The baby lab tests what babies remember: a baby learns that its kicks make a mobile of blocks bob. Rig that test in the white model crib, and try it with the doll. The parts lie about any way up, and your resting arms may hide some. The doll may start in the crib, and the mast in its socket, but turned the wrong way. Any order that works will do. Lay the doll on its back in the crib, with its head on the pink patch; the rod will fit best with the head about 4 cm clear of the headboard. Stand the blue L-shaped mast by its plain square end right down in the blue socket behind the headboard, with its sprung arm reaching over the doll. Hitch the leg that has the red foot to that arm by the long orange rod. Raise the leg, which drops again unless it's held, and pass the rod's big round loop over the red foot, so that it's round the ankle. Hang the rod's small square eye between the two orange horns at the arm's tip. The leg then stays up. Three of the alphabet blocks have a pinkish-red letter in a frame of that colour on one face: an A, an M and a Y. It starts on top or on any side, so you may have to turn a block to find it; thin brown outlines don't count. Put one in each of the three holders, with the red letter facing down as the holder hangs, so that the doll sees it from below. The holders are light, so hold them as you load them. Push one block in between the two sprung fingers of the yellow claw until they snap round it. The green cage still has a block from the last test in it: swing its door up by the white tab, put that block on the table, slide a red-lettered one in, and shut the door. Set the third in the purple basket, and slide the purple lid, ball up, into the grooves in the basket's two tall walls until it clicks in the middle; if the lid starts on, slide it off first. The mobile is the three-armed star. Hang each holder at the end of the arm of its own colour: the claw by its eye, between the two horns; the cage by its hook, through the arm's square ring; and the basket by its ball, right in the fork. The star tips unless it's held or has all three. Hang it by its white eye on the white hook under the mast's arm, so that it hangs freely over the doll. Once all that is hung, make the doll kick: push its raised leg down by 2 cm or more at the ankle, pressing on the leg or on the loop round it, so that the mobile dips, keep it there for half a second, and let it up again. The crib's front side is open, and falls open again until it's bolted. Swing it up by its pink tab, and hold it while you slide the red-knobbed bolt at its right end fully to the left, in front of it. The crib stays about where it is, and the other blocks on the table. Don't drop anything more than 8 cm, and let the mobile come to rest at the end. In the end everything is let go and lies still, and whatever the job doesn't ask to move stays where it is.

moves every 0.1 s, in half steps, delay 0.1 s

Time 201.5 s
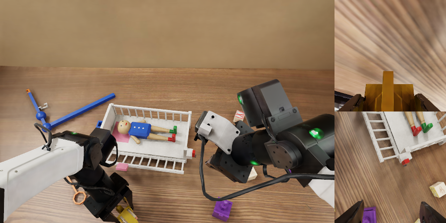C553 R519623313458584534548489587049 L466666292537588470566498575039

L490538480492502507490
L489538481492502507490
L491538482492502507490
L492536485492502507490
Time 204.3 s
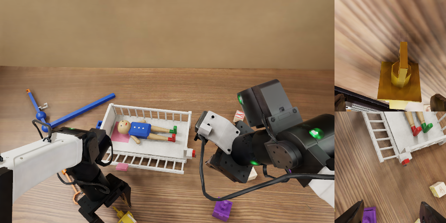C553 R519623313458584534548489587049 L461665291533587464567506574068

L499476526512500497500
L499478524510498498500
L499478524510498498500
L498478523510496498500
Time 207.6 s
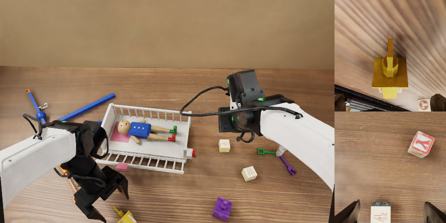C553 R542651355504586551600499494055 L461662295534589469567501575068

R535536542499540502500
R533536538497538501500
R531534533497536501500
R528534525496532500500
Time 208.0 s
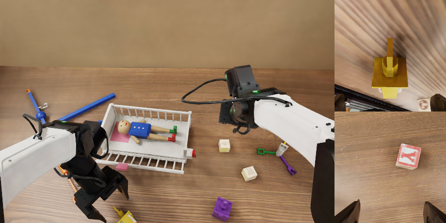C553 R546654362512586550597501476055 L461662295534589469567501575068

R524532514496524500500
R523532513496520500500
R522530510496518498500
R522532510495518497500
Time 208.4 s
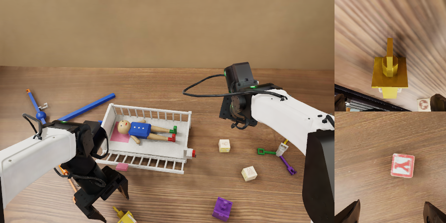C553 R548656365515586549594502467055 L461662295534589469567501575068

R521534508493520497500
R523534507494522499500
R522532504495518497500
R520528501495514497500
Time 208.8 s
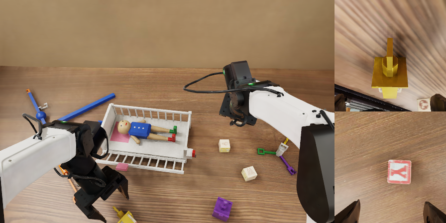C553 R549657367518586547591503459055 L461662295534589469567501575068

R514524498495510497500
R512524497495506497500
R511524496493504497500
R511524496494504495500
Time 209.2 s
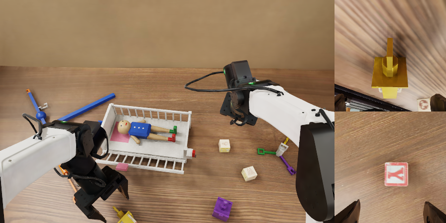C553 R550658367519587546590503457055 L461662295534589469567501575068

R508522497495504496500
R505512498
R503506499
hold
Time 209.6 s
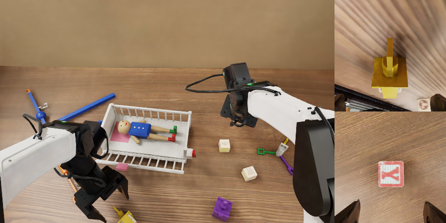C553 R551660367522587544590500456055 L461662295534589469567501575068

hold
hold
R503520504497498501500
R505538507496498500500
R509546513496496500500
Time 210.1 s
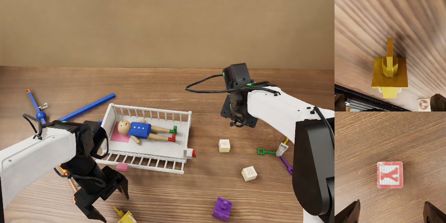C553 R552662367522587544589500455055 L461662295534589469567501575068

R507542517497494501500
R502524514499492502500
R499518515499492502500
R497516516501492503500
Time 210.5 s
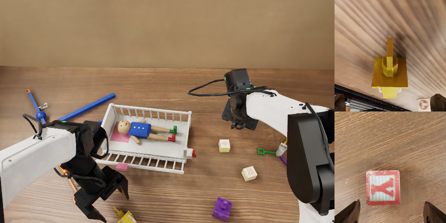C553 R554668369523588542589498455055 L461662295534589469567501575068

R494514517501492503500
R495512515501494503500
R494508517503494504500
R494506517503494504500
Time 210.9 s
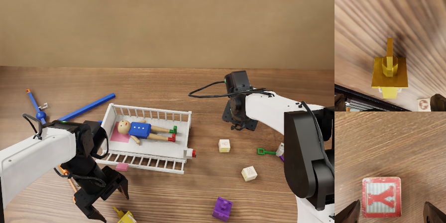C553 R555672370523587543589498455055 L461662295534589469567501575068

R496508518503494504500
R496508518502494505500
R495506515502494505500
R492500512502494505500
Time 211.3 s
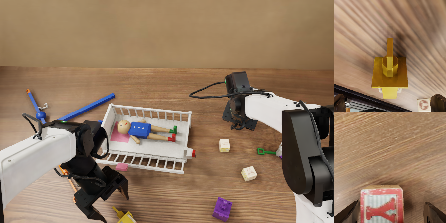C553 R556674372523587543589498455055 L461662295534589469567501575068

R490496511503492504500
R488496510503492504500
R489496508503494504500
R490498506500494504500
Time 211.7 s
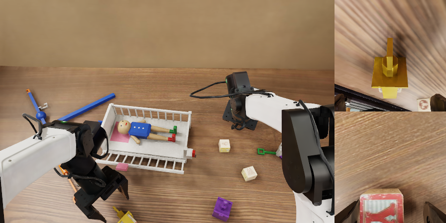C553 R556673373523587544590499456055 L461662295534589469567501575068

R491498505501494503500
R494498504
hold
hold
